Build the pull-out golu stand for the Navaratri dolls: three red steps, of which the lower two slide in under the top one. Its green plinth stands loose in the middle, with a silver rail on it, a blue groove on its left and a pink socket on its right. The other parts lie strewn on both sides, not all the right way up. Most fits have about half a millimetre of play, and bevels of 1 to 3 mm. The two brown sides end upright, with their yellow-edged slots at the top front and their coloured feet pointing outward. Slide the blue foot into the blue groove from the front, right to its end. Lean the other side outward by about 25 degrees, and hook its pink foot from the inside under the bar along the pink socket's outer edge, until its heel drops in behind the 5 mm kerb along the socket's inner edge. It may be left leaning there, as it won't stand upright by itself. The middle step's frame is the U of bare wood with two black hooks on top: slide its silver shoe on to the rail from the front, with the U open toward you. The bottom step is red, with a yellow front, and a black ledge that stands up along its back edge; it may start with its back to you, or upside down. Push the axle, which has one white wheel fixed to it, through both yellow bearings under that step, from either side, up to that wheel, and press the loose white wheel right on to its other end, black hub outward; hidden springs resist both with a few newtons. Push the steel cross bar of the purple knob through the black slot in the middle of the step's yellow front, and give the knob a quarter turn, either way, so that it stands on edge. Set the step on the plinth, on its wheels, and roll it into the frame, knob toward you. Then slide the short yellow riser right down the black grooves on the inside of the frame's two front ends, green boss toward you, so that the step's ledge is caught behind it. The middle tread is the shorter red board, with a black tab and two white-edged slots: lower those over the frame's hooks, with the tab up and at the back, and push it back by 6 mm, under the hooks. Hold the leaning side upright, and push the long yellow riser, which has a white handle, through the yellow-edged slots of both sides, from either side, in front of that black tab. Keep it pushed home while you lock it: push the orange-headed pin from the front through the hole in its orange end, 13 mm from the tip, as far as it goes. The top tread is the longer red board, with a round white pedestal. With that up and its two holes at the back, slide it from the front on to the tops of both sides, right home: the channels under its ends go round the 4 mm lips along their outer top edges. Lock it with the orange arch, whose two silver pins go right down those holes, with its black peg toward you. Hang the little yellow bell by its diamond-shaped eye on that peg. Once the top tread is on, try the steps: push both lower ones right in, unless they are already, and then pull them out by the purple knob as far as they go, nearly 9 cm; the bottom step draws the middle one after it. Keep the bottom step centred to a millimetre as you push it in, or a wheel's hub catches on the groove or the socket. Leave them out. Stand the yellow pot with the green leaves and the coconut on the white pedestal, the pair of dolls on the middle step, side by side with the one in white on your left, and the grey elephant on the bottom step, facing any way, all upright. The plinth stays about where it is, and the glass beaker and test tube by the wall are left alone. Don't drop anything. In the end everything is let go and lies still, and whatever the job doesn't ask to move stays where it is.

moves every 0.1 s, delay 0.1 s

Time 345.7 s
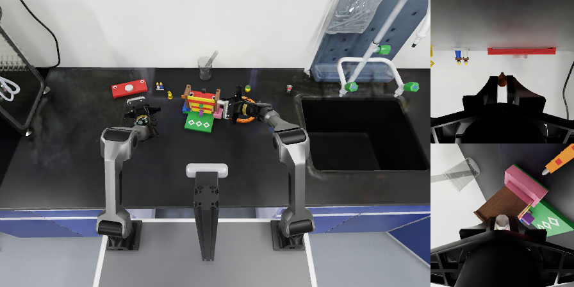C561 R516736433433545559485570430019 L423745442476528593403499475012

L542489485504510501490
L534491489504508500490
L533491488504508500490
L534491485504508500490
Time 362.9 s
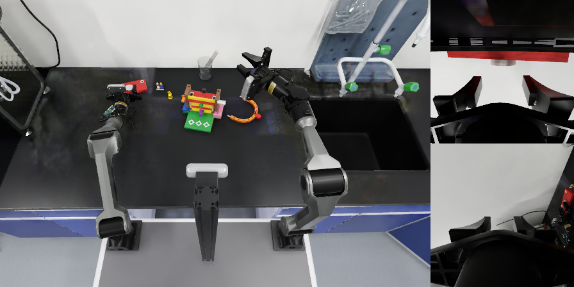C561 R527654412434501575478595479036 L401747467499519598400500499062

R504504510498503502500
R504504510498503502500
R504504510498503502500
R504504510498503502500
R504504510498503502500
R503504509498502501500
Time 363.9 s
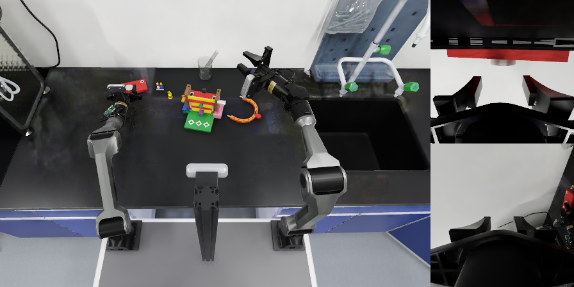C561 R528655414435502576476595478036 L401747467499519598400501498062

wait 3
L503505504
L506509508
L505513511
L504519513
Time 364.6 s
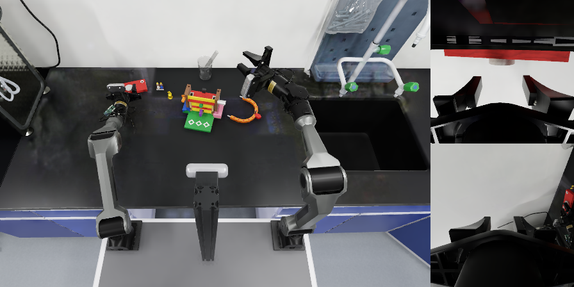C561 R528655414435502576476595478036 L401747468498518598400501498062

L505519511
L506516510
L506512508
L507509507
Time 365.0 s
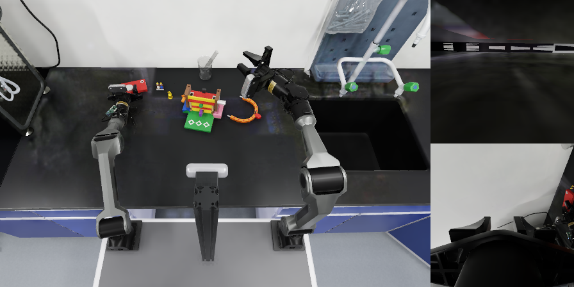C561 R528655414435502576476595478036 L400752472497518598400501496062

L507507504
L507505503
L505504501
L502504501
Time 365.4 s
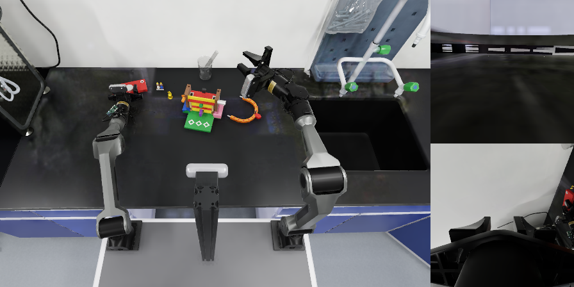C561 R528655414435502576476595478036 L400753472497518598400502496062

L503504501499501501460
L502504501499501501460
L502504500499501501460
L502505500499501501461
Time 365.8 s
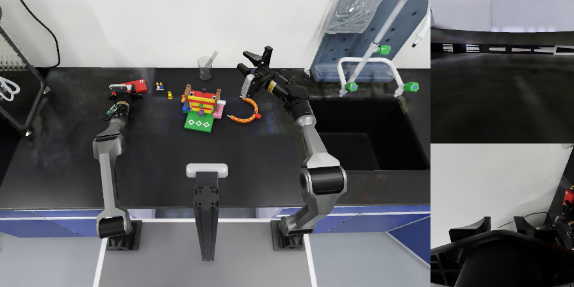C561 R528655414435502576476595478036 L400753473497518598400502497040

L502505500499501501461
L501505500499501501461
L502497500
L501490499
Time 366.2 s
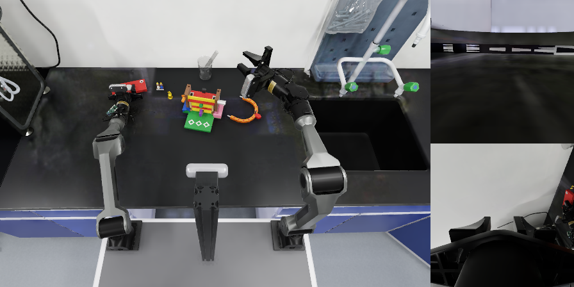C561 R528655414435502576476595478036 L400753473498518598400502497040

L501484499
L501478499
L501480500
L501481501
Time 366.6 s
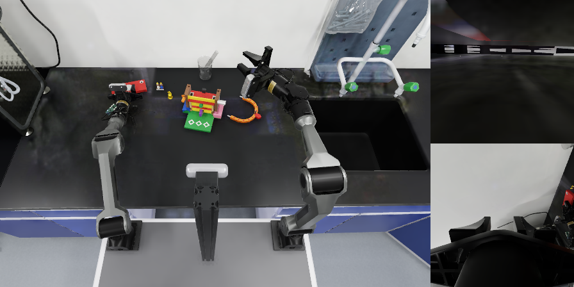C561 R528655414435502576476595478036 L400752472498521598400501497040

L501483502
L501485501
L501485501
L501485502503500500490
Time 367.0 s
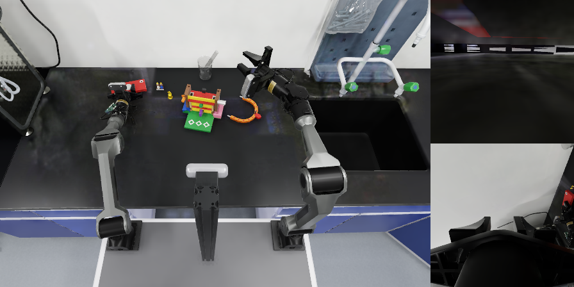C561 R528655414435502576476595478036 L400751472498522598400501497040

L501486502
L501490501
L501494501
L501497501
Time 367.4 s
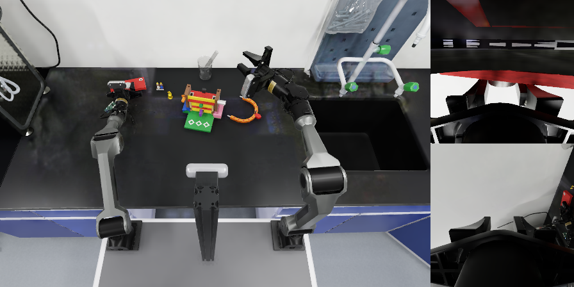C561 R528655414435502576476595478036 L400748472498520598400501497040

hold
hold
hold
hold
hold
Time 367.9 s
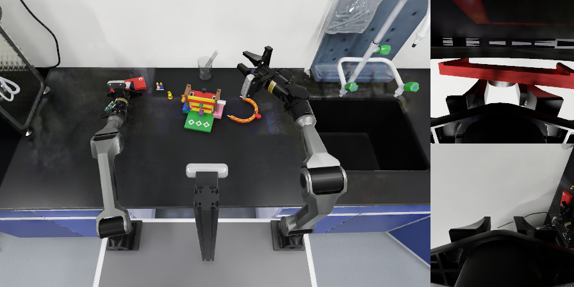C561 R528655414435502576476595478036 L400748473498520598400501497040

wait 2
L510492500501501500490
L519484500503503500490
L531473498503504500490
L540463495503506500490
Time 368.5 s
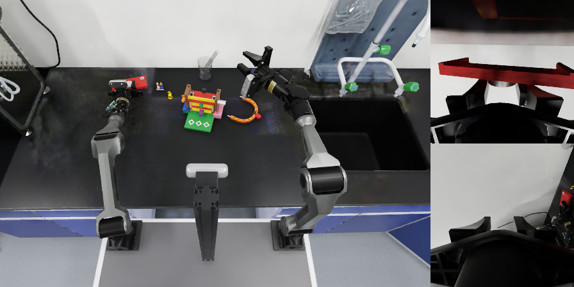C561 R528655414435502576476595478036 L405744473500518598400501499040

L546457491503506500490
L549455488503507500490
L550456484503507500490
L550459482502506499490
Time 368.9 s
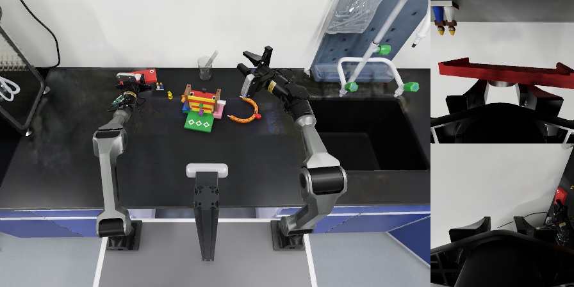C561 R528655414435502576476595478036 L421729470507514599400501507040

L549462479502506499490
L549464476501507499490
L544472476501506500490
L538479478500505500490
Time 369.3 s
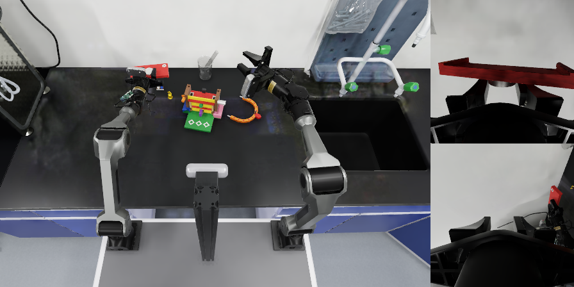C561 R528655414435502576476595478036 L438714463515510598401502515040

L534484479500505500490
L521494486499503500490
L521495485499503500490
L524495482499504500490
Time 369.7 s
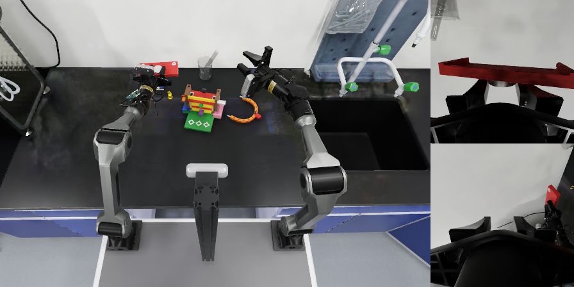C561 R528655414435502576476595478036 L447707458520509598402502519040

L530493478499505500490
L523496485499504501490
L524497484500504501490
L526500481499504501490
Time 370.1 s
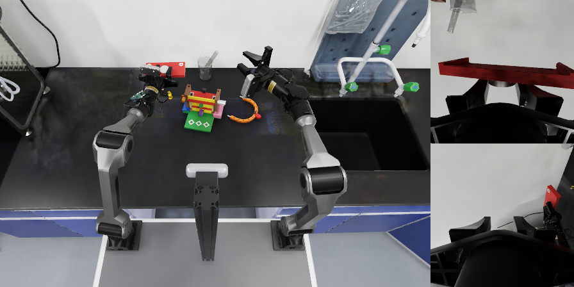C561 R528655414435502576476595478036 L456701452524507597403502524040

L531500476498505500490
L523503483498504500490
L524505482499505501490
L525508479498505501490
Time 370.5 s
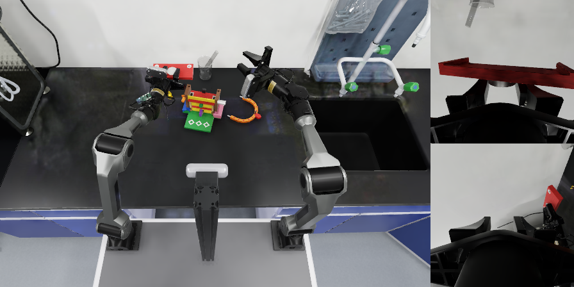C561 R528655414435502576476595478036 L465697445529506595404502529040

L531509475498506501490
L524510482498504501490
L525514482498505502490
L526519480497505502490
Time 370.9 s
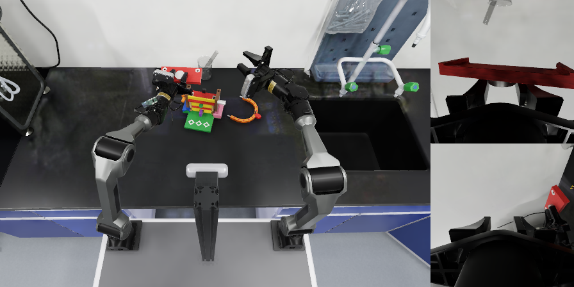C561 R528655414435502576476595478036 L474696438534506594406502534040

L532523476496506502490
L524521483496504502490
L522528486495504503490
L521537487495504503490
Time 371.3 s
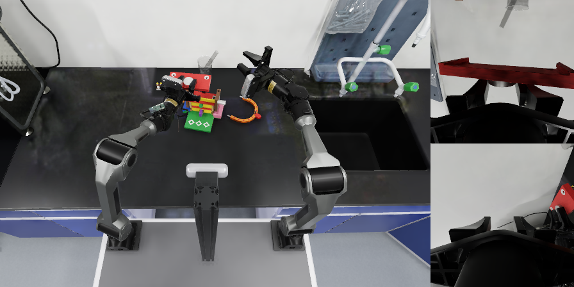C561 R528655414435502576476595478036 L482698431539508592408503539040

L524544486494505504490
L519540490494504504490
L514544495493503504490
L509546498493502504490
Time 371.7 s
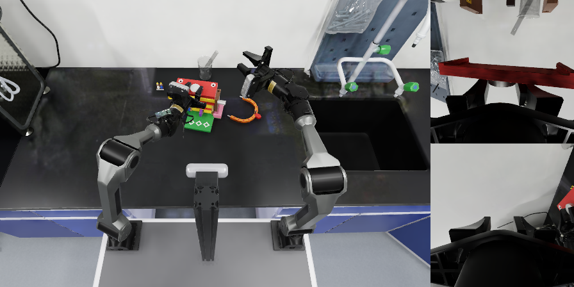C561 R528655414435502576476595478036 L489703427543510590410503543040

L507547498493502505490
L506545499494501504490
L505541500495501504490
L503537501496501503490
